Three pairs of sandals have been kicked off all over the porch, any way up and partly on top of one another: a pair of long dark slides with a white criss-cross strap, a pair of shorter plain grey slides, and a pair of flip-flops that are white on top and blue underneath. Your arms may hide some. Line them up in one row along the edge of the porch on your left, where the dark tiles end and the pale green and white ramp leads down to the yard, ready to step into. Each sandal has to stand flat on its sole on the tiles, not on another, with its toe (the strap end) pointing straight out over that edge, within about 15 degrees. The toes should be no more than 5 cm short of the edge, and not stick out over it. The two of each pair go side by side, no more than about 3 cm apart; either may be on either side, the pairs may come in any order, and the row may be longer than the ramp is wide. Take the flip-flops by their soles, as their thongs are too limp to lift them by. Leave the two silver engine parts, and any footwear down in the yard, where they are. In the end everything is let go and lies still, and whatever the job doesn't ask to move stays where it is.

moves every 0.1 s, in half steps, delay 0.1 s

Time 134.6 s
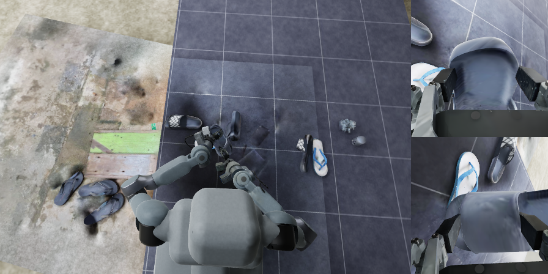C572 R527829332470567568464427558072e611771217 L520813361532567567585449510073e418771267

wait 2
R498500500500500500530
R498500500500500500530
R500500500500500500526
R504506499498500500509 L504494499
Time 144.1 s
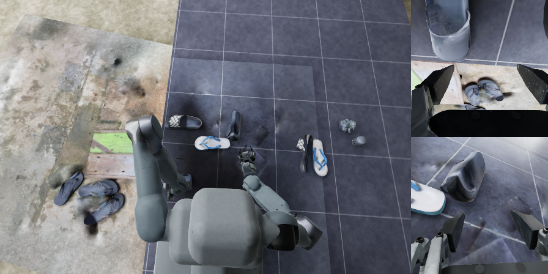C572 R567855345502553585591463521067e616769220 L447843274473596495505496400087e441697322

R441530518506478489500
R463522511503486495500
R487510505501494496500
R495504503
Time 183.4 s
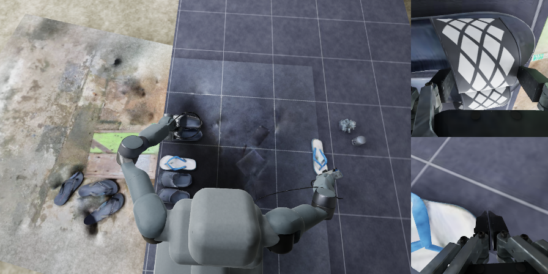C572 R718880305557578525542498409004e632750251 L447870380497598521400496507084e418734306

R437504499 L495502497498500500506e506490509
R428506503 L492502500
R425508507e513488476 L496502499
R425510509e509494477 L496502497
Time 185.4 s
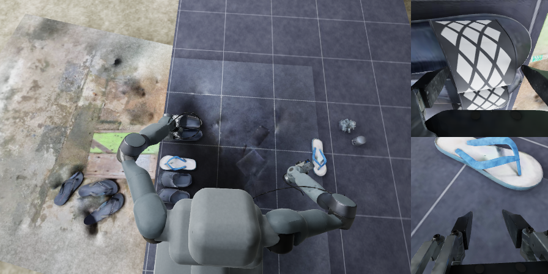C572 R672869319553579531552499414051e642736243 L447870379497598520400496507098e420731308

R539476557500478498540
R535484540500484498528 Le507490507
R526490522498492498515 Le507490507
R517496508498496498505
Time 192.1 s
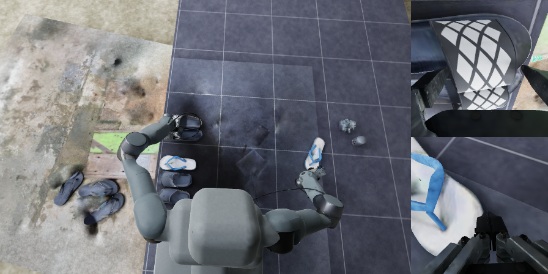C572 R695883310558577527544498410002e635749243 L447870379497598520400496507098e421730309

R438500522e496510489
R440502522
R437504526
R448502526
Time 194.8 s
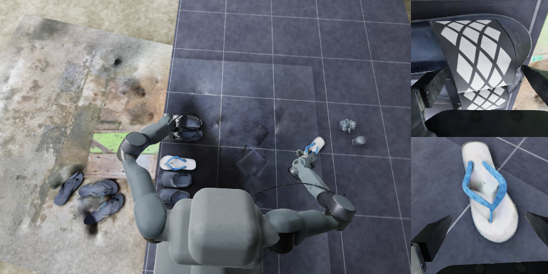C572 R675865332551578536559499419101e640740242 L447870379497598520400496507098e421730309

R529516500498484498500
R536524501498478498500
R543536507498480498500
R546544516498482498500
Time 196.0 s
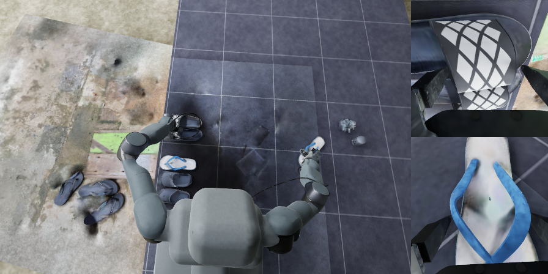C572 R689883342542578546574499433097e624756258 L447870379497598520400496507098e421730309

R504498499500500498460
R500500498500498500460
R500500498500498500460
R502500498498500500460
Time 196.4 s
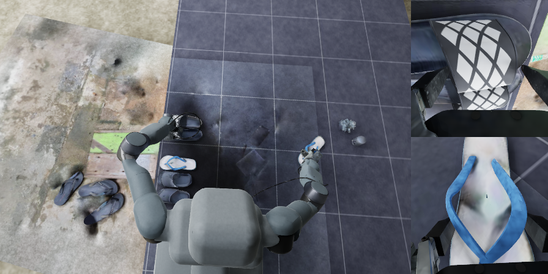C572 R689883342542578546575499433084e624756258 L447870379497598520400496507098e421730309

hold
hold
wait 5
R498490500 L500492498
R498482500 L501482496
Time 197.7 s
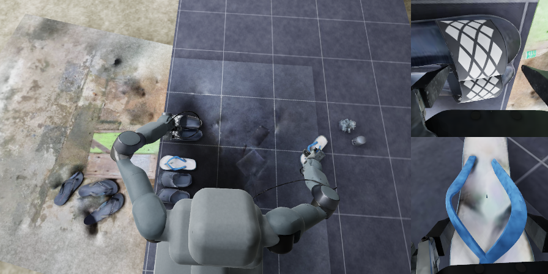C572 R690875341543578546576497435084e633748251 L446861378498598521400496506098e413723307

R392454510505460495490 L471400461501488478500
R374462509504452491490 L473398454502486472500
R364468507502450490490 L469398445504486470500
R362468506504448491490e517474467 L478398440505486468500
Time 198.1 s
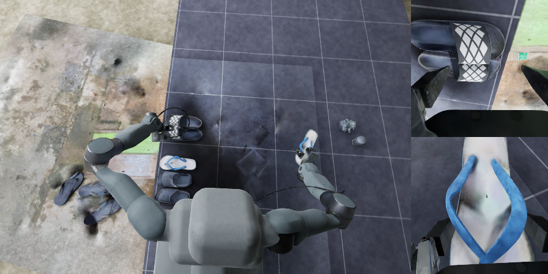C572 R674865343535574558589493456084e641738243 L439844371509597522401510498098e396711296

R368466506506448489490e514478470 L493396437508492473500
R375466503504448489490 L505396436510496480500
R376464507504446489490 L535402432510506490500
R378462508506444489490 L549404429513512499500
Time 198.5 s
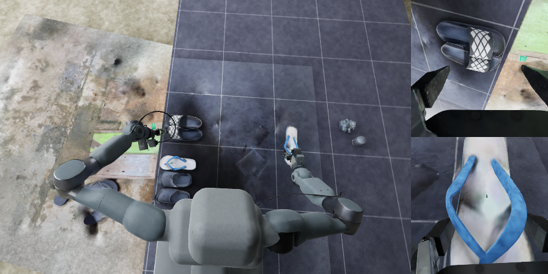C572 R645858344514569571598482498084e644732238 L435821357525592529404528492098e378702270

R378462508506446489490 L569412433515520507500
R380462506504448489490 L571424435515526517500
R378460508504452489490 L579436443514532523500
R378460509504456489490e501496494 L578446449513536527500
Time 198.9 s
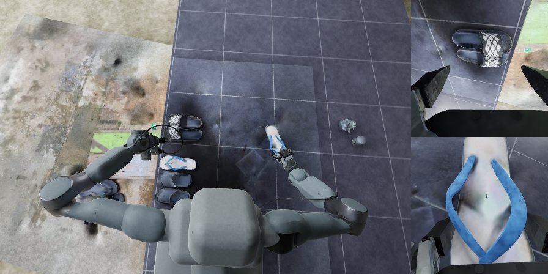C572 R620851345492567574589472536084e646728238 L445805344520592534402518508098e374699258

R374460509504458491490e499502496 L580464457514540533500
R372458508503460495490 L583476464513542537500
R368458507503460495490 L590490468510544539500e549508618
R369456510506462493490 L592500472510544539500e570514637
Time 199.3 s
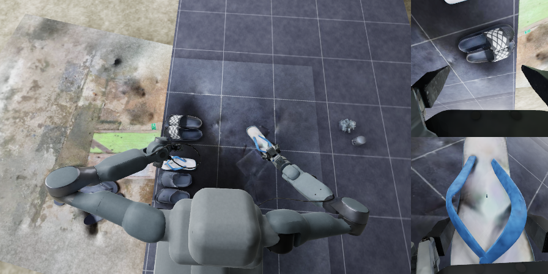C572 R596844345475567570571464560084e646727239 L460799337505592540407490535098e379699271

R368458507506460493490 L597508475508542538500
R368458506504456493490 L595512477508542538500
R374456509504454491490 L581514482507536534500
R376456509506452489490e486524530 L566514485506530530500e632482605
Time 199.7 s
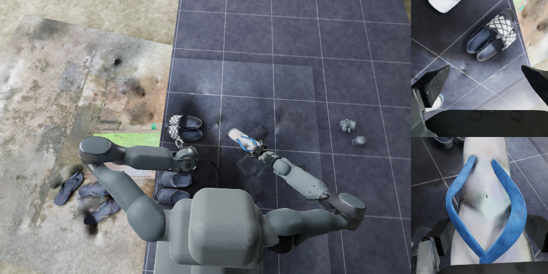C572 R571837346459568561546458578084e644729244 L479800332492588547428462559098e399700300

R376456507506448489490e480528537 L544510493504520521500e605466573
R378456508506446489490 L522504501503512515500
R381454512507444487490 L505502505503506507500
R379456512506446489490 Le530460512
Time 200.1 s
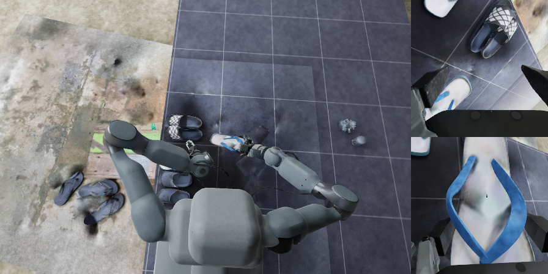C572 R550831346447571547514453587084e641733252 L487801330487586550442452566098e418697314

R381458512506448489490 Le532446513
R382460508505448487490 L497494505
R380458510505448487490e434522591
R380458510506450489490e424520593 Le525470507
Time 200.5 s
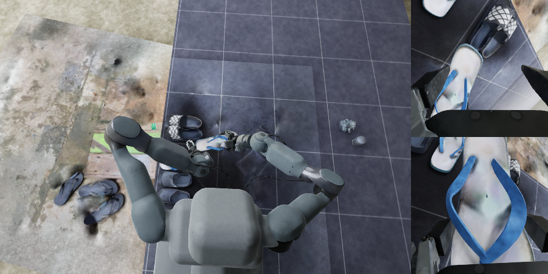C572 R523823347440576523469451582084e630737272 L488802331487585551443452567098e423690315

R396462511506458491490 Le533456509
R414468511504464491490 L497498504
R443480509504476493490
R464486507503484496490 Le529466506
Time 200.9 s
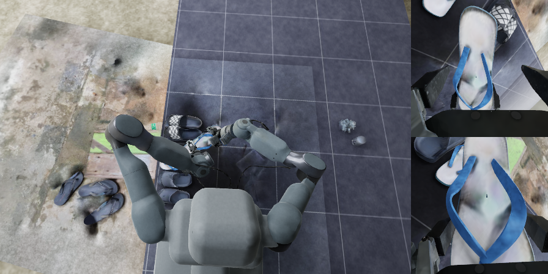C572 R502816349441580507443452567084e616739288 L488801331487585551443452567098e425686316

R487496501500492498490 Le529466506
R493496503 L499496504
hold
hold
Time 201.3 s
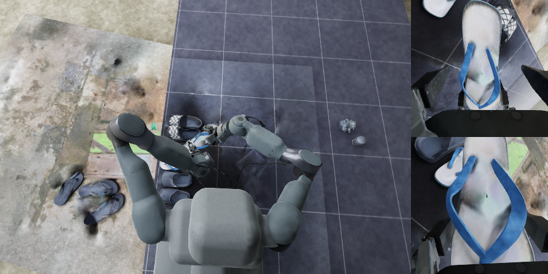C572 R500815349442581505439452564084e613738292 L487802331487585551443452567098e428683316

hold
hold
hold
hold
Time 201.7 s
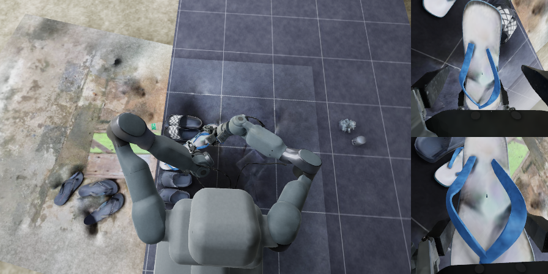C572 R499815349442581505439452564084e613738292 L487802331487585551443452567098e428683317

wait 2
L499508504
L501514506502498498500
L499530516502496498500
L498542522502496498500e522514511
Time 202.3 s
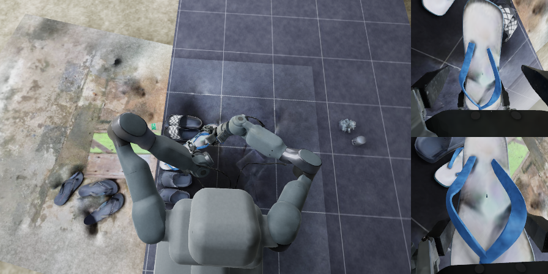C572 R499815349442581505439452564084e613738292 L488803332487585551442452566098e429684317

L494554531e522520511
L490560537502498498500
L489556534
L488548528
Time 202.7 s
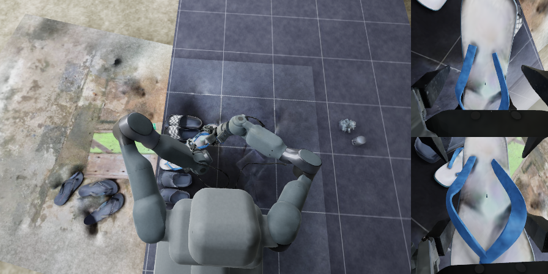C572 R499815349442581505439452564084e613738292 L487814337488584552441452564098e432689319

L492532521
L493522513
L498510508502500500460
L499504504502500500460
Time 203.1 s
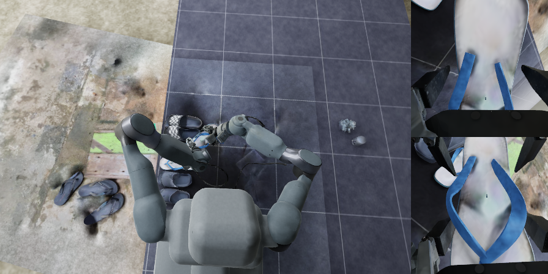C572 R499815349441581505439452564084e613738292 L486820341488584552440452564098e432692319

L500502502500500500460
L500502500500500500460
L500502500500500500460
L500502500500500500460
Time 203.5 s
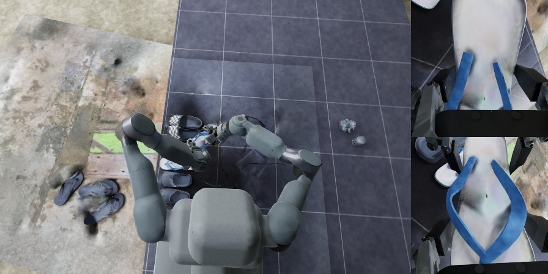C572 R499815349442581505439452564084e613738292 L486820341488584553440451564074e433693320

hold
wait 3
R500500500500500500518
R500500500500500500518
R500500500500500500515
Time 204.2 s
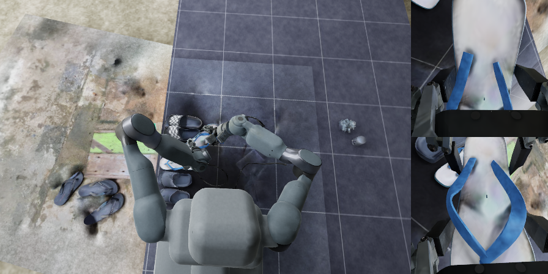C572 R499815349441581505439452564090e613738292 L486820341488584553440451564074e433693320

R502502500500500500505
R504504499
R504506499
R504506499
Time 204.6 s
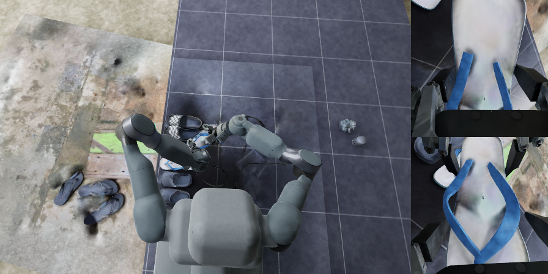C572 R499815349441581505439452563100e613738292 L486820341488584553440451564074e433693320

R504504499
R504502501
R508494500
R513484499
R527464499
R535446499
R555442499 L498504500498494500490
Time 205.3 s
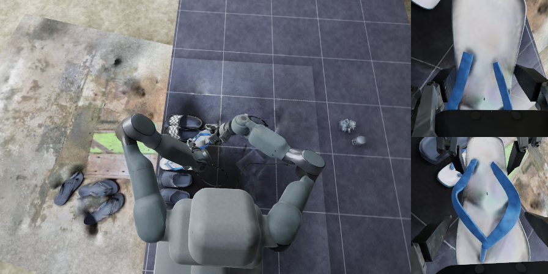C572 R502812349441581504439453564100e615737291 L486820341488584553440451564074e433693320

R568444496 L496508501498488498490
R587462495 L497518505500476492490
R593474495 L495526503499466487490
R587490493 L493534507497454485490
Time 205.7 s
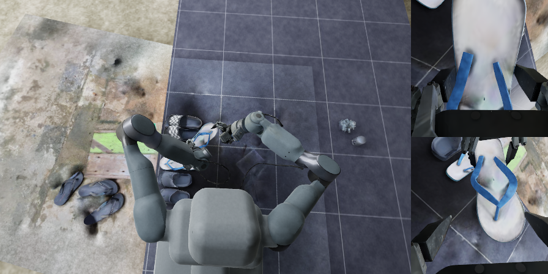C572 R519802348441581505439452564100e626730283 L485823341484585550431454556074e432696319

R577494495e534494456 L490538508495446483490
R550498494e521502470 L490540510497446483490
R533500499 L490538510497444483490
R513498499 L490538508495444483490
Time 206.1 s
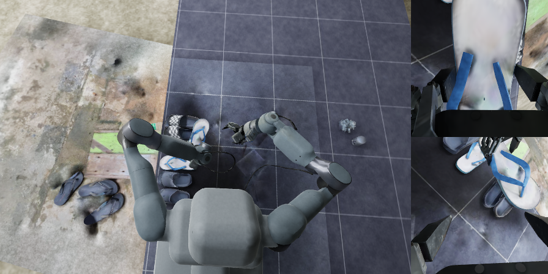C572 R533801347441581505439452563100e633728275 L483830342477589540410465526074e429706318

R506500501 L490538510497444483490
L488542510497444483490
L486546509497444483490
L483548511497444483490
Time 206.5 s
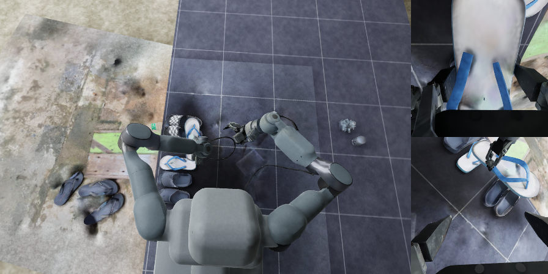C572 R534801347441581505439452563100e634727274 L480838342475593527403477488074e426715316

L483552511495444483490
L483550511495444483490
L483546511497442483490
L486542509497442483490
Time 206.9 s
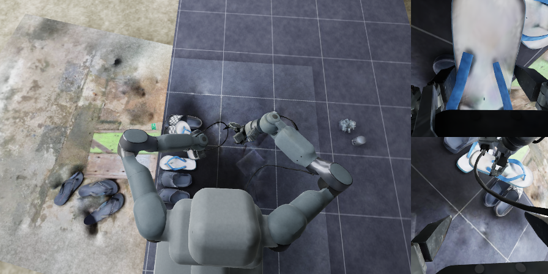C572 R534801347441581505439452563100e634727274 L478848344479597513414488451074e422724312

L486540509497444483490
L486540509497444483490
L486540507497444485490
L484540507497444485490
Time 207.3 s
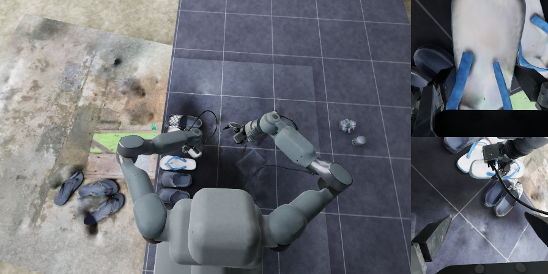C572 R534801347441581505439452563100e634727274 L476856345487599504440495420074e417733306

L484542509495444483490
L482538509497450485490
L482532509498458489490e487542465
L491522502497472493490e493532472
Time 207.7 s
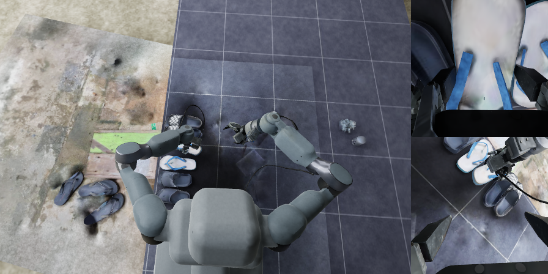C572 R534801347441581505439452563100e634727274 L473864346499600498472498404074e414740300

L494516501499480496490
L497508504500490498490
L496504501
L496502501
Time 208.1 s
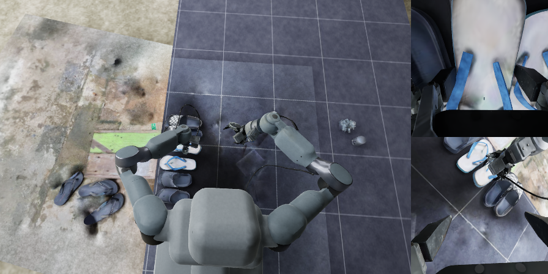C572 R534801347441581505439452563100e634727274 L473866346502600497483498401074e413744297

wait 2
L496506501500498500490
L492512500498496500490
L492524500498494500490
L494534501498494498490
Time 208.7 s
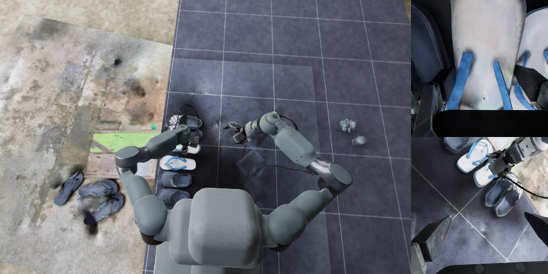C572 R534801347441581505439452563100e634727274 L471868347502600497485497401074e414745296

L496546499
L494554501
L498550498
L498542498
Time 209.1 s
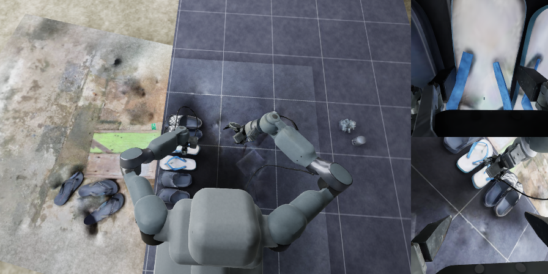C572 R534801347441581505439452563100e634727274 L471877347503600496487497401074e417749295

L498528500
L500520500
L502510500500498500516
L502504498500498500516
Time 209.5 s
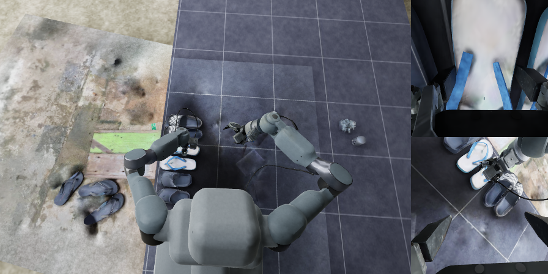C572 R534801347441581505439452563100e634727274 L470882347503600496488497401074e420752295

L502500500500500500513
hold
hold
hold
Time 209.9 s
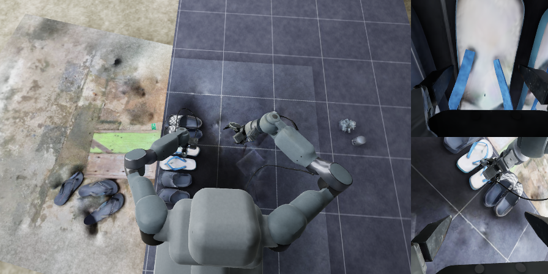C572 R534801347441581505439452563100e634727274 L470882347503600496488497401089e420752295

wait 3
L500490498
L500482498
L498458502
L497438504
L501412506
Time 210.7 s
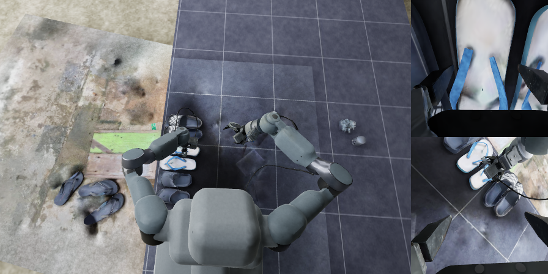C572 R534801347441581505439452563100e634727274 L470877346502600496488496401089e417749295

L505396503
L505382505e452456494
L507378504e455456493
L509388506
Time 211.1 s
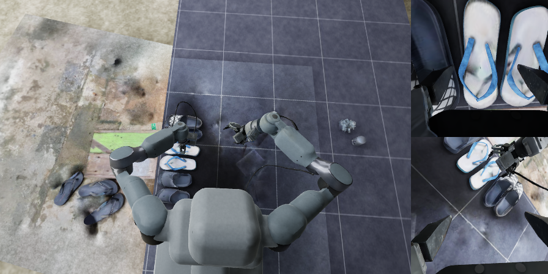C572 R534801347441581505439452563100e634727274 L469856346502600495488495401089e408740295

L507402506
L503434505
L503456505
L500480500
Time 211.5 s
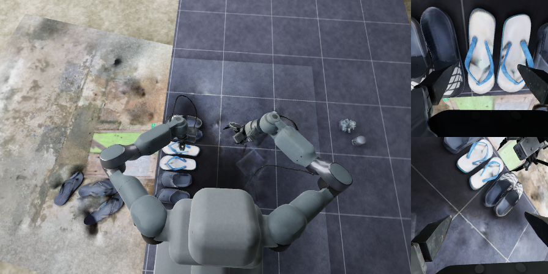C572 R534801347441581505439452563100e634727274 L470840347503600496488496401089e403733295

L500492502
hold
hold
hold
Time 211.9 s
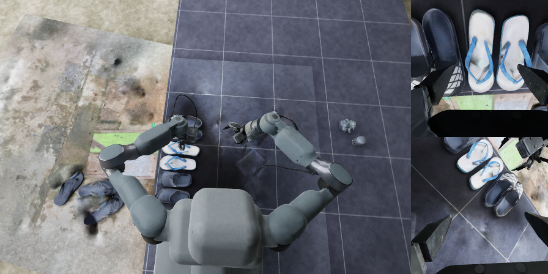C572 R534801347441581505439452563100e634727274 L470838347503600496488496401089e403732295

hold
hold
hold
hold
